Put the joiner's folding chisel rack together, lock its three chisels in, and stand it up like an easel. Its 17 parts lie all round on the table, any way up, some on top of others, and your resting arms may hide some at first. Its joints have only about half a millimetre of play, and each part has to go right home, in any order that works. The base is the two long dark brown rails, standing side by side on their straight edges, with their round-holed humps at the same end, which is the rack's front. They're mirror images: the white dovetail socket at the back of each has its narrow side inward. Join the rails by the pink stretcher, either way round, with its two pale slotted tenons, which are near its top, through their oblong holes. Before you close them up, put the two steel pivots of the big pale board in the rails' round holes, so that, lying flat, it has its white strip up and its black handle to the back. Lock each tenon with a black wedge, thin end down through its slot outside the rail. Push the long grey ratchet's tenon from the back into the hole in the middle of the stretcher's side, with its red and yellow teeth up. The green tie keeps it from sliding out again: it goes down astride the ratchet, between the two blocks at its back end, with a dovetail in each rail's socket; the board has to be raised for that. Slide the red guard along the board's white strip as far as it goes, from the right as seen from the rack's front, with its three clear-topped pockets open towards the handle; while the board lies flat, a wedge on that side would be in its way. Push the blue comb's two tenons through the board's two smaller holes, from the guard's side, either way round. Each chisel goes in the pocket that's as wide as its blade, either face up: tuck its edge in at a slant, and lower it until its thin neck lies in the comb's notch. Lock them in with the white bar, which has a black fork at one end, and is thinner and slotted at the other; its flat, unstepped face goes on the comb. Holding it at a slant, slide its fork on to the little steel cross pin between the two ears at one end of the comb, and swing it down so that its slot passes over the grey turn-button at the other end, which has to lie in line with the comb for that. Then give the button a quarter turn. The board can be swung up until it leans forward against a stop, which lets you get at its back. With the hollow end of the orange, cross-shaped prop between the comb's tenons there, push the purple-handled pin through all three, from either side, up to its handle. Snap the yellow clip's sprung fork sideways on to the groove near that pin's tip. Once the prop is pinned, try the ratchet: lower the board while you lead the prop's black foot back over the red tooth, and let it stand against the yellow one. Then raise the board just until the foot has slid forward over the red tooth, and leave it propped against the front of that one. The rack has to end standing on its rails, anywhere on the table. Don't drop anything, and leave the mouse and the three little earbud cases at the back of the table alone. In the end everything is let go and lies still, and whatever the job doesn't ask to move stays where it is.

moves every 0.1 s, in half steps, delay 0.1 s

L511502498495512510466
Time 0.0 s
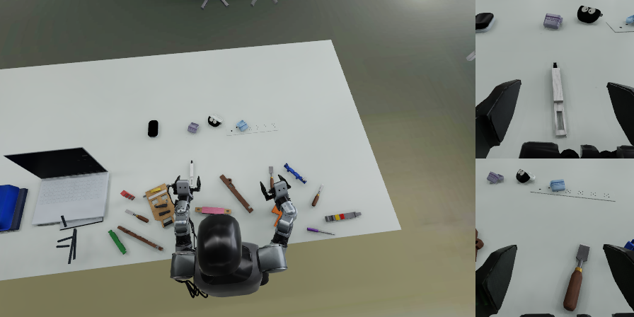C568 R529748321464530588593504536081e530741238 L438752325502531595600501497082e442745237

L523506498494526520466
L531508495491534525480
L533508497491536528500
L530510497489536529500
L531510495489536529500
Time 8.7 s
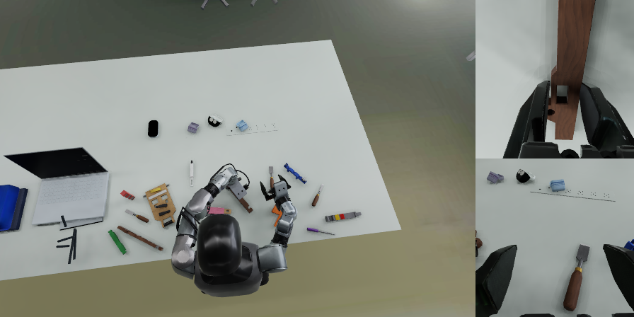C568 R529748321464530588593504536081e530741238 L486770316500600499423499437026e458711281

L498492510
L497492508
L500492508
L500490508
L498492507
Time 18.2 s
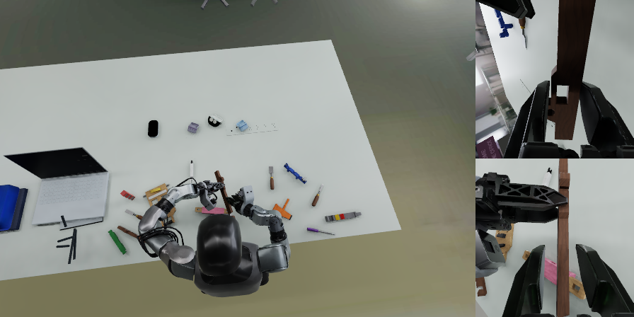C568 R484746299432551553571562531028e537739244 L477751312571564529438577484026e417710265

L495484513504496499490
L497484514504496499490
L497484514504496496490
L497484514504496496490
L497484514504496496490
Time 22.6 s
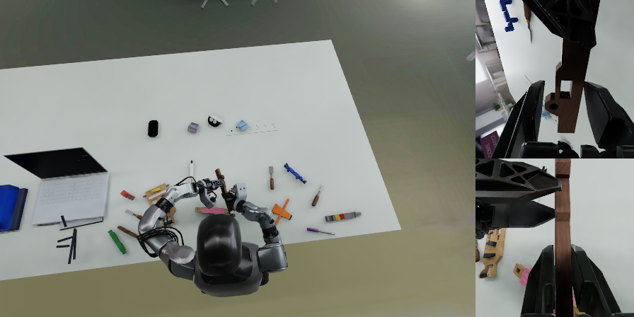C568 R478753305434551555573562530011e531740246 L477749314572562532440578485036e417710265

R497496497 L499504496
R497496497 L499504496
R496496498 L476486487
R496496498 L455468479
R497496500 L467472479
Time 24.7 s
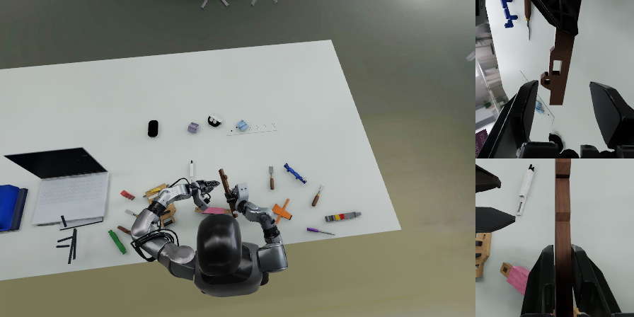C568 R485756306445560558582550526011e533740247 L471746309570565530442576471049e413706260

R572508518508514459490 L494524467458478496500
R572508518508514459490 L493526466458478496500
R572508518507516458490 L493526466458478496500
R574508518508516456490 L493526466458478496500
R573508519508516456490 L493526466458478496500
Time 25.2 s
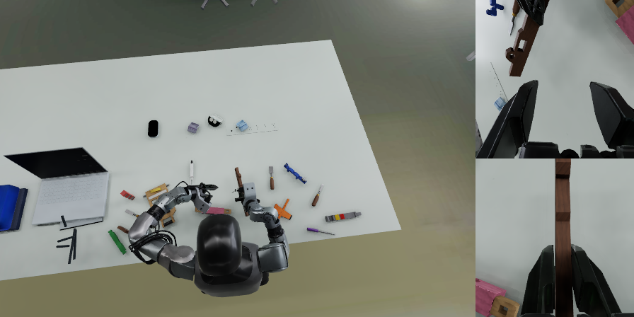C568 R500759309472571565596520519011e536739248 L469750304568570522453565440049e411706258

R577508521510516455490 L493526466458478496500
R549504514508510471490 L493526466456478497500
R524500508503506486490 L493526466456478497500
R507498504 L493526466456478497500
R504498504e511494506 L491528464458478496500
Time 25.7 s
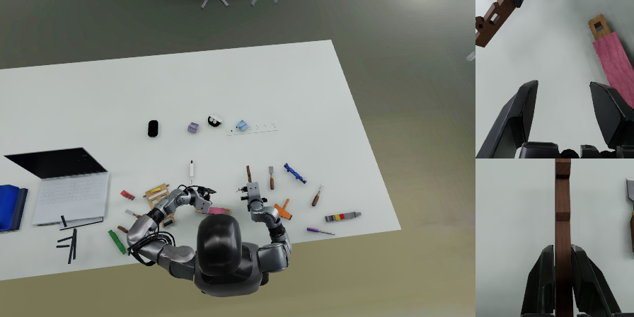C568 R509761311491572569599500513011e538738249 L467754298568573512467545417049e410706256

R504496504e513494505 L491526464458478496500
R498496504 L491526464458478496500
R496496504 L493524466459480497500
R498496504 L492522469465484498500
R498496504 L494518473470486498500
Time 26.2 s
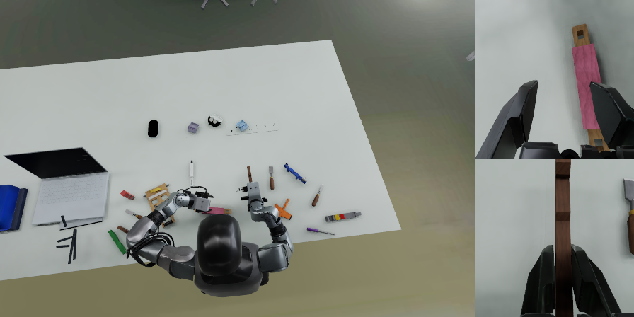C568 R510761311492572569599499512011e539738249 L466757293569573504482522404049e410707255

R498496504 L495514480480492499500
R500496503 L495514480480492499500
R501496504 L495516477480492499500
R501496504 L495516477477490499500
R501496504 L495516477477490499500
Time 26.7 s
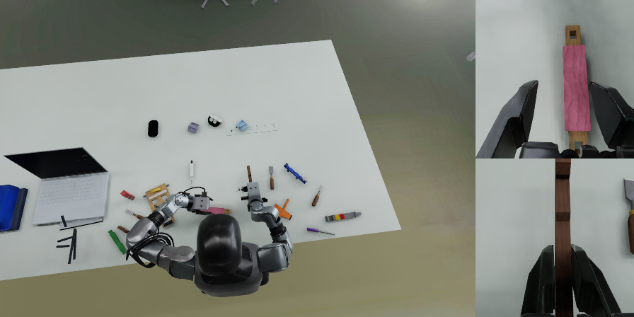C568 R510761311492572569599499512011e539738249 L465760290570571500492508401049e410707254

R501496504 L496512481483494499500
R501496504 L496510484489498500500
R501496504 L498508489
R500496503 L496508490
L497508491
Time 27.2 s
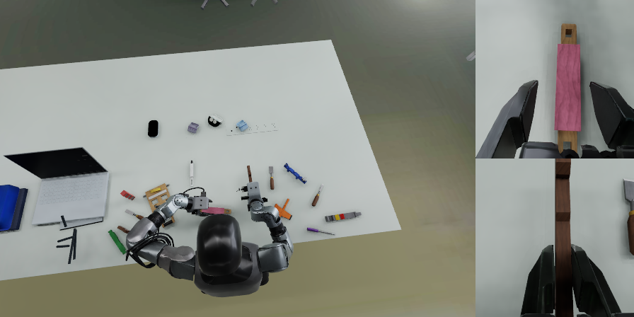C568 R510761311492572569599500512011e539738249 L465760289571571497495502400049e410707254

L499508490
L499508490
L499508490
L499506490
L499508490
L499508490
L499506490
L499506490
L496512487
L496518484
L495516486
L496512490
L497522491
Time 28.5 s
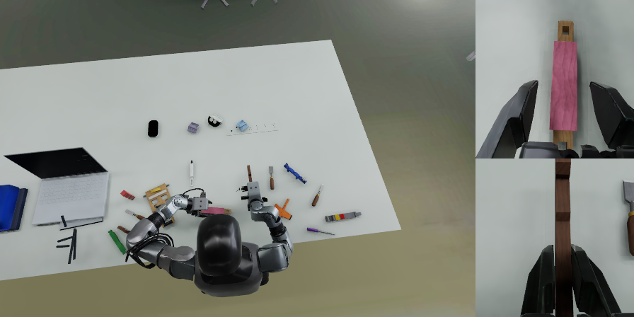C568 R510760311492572569599500512011e539738249 L465761288571570497495500400049e410708254

L496534493
L496538493
L496532493
L495528491
L496526490
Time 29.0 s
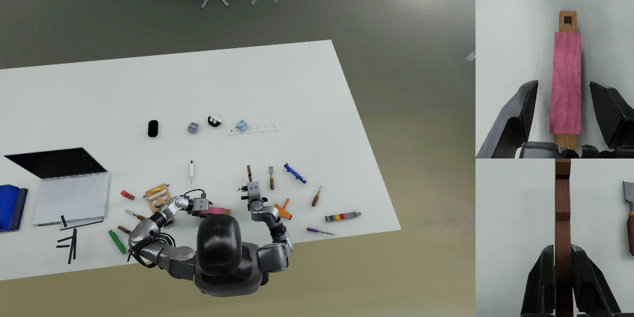C568 R510760311492572569599500512011e539738249 L465766288571570497495500400049e411711254

L497526491
L499524490
L499518490
L496512490
L499510490
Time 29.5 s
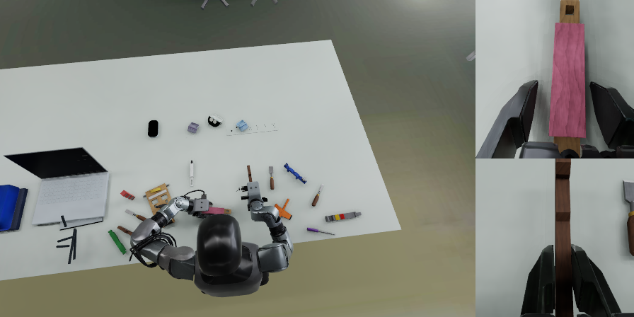C568 R510760311492572569599500512011e539738250 L464769288571570497496500400049e411712254

L499510490
L498510489
L498508489499504501460
L499508487499504501460
L498510489499504501464
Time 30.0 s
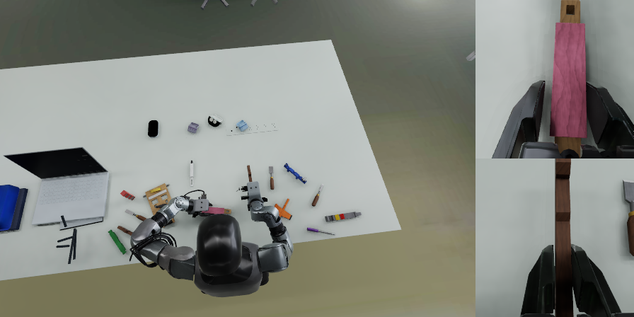C568 R510760311492572569599500512011e539738250 L465769288571570497495501400028e411712254

L498510489499502501472
L498510489499502501472
L498510489497502503473
L498506489
L498504489
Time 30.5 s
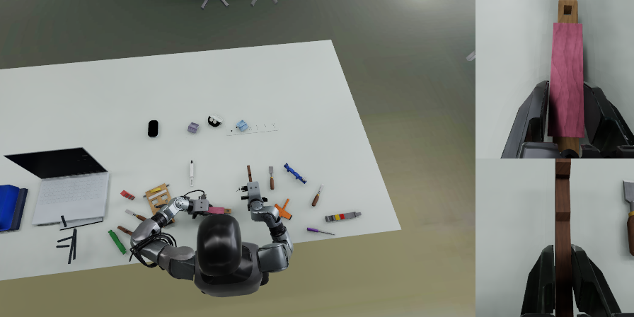C568 R510760311492572569599500512011e539738250 L465769288572570497495501400028e411712254

L498504489
L499504490
L497504491
L497504491
L499504493
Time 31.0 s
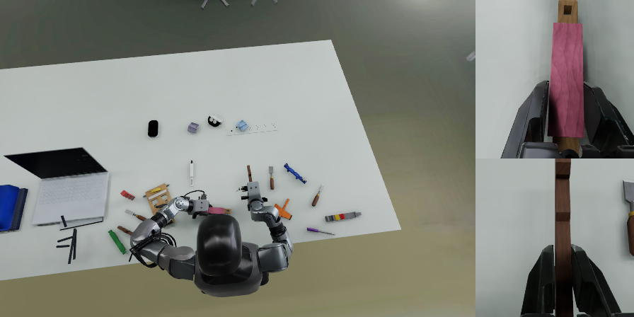C568 R510760311492572569599500512011e539738250 L464769288571570497495500400028e411712254

L499504493
L499504493
L499504493
L499504493
L499504493
L499504493
L499504493
L499504493
L499504493
L499504496
L499504496
L499504496
L499504496
L499504496
L499504496
L499504496
L499504496
L499502499
L499502499
hold
L499478499
L499452499
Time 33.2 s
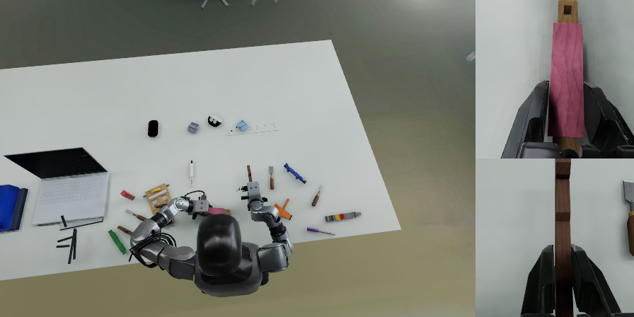C568 R510760311492572569599500512011e539738250 L464769287570571496494500400028e411711255

L512444527500496500490
L532448555500490494490
L527470549500490494490
L520484556500488497490
L525490567501488499490
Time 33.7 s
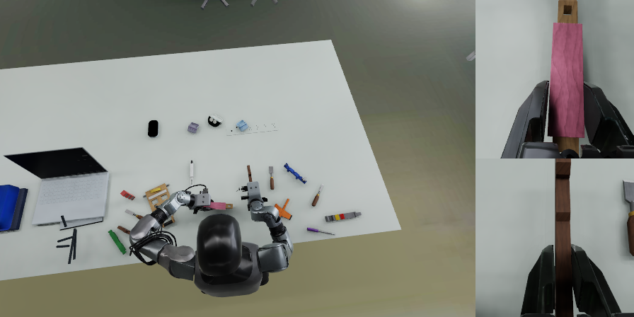C568 R510760311492572569599500512011e539738250 L467762293569572498498499400028e413710258

L531490586503484497490
L521492563500486497490
L518492566500486497490
L522490570501486499490
L532488575504488496490
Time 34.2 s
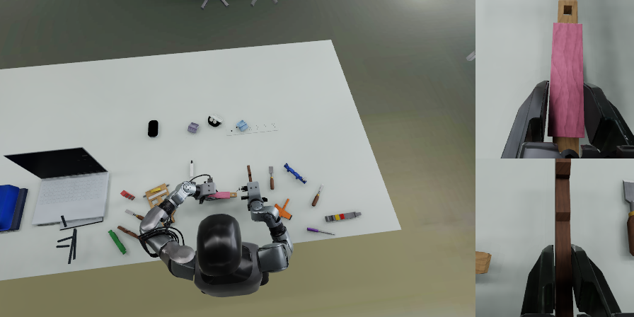C568 R510760311492572569599500512011e539738250 L473762307570572502505498400028e419713266

L516492567503486497490
L513504548503490497490
L507510534504494499490
L503512527504496499490
L507512519
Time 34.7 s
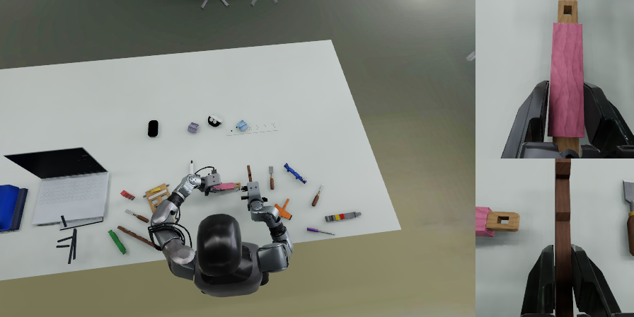C568 R510760311492572569599500512011e539738250 L476765315569572507512498401028e426715271

L505510517
L504502513
L504500510
L504502507
L505500509
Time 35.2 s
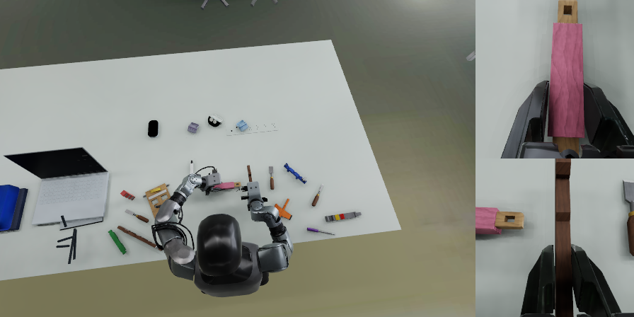C568 R510760311492572569599500512011e539738250 L476768316569572507512498401028e429717272

L505498509
L504500507
L503502506
L504504504
L503504503503498500514
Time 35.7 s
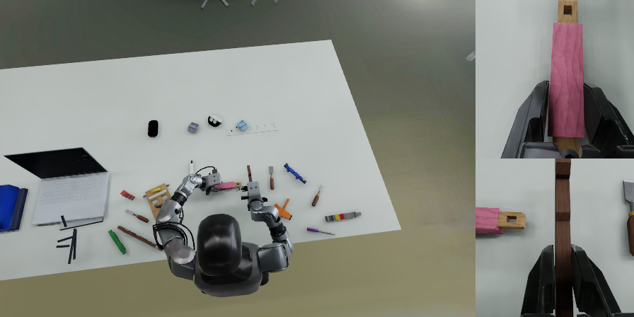C568 R510760311492572569599500512011e539738250 L476769317570571507511499401028e429718272

L501504504
L503502503500498500496
L504492507501500499489
L504492507501500499494
L505492506
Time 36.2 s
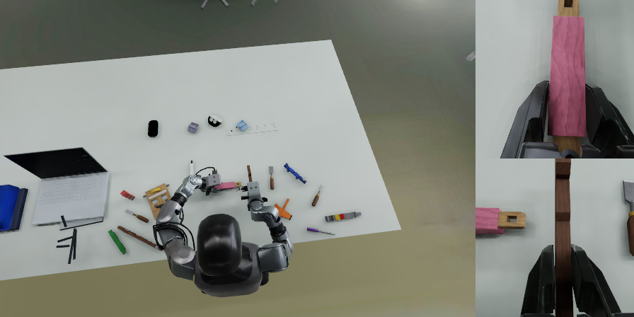C568 R510760311492572569599500512011e539738250 L476770317569572508512498401028e429718272

L505492506
L505492506
L505492506501500499471
L505492506501500499471
L505494506501500499472
L505494506503500500472
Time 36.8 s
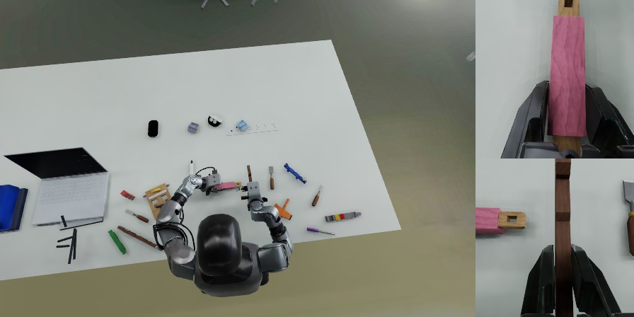C568 R510760311492572569599500512011e539738250 L476770317569572507512498401028e430718272

L505494506504500499472
L504494504
L503492506
L503494506
L503494506
L501494507
L503494506
L503494506
L503494506
L503494506
L503494506
L503494506
L503492506
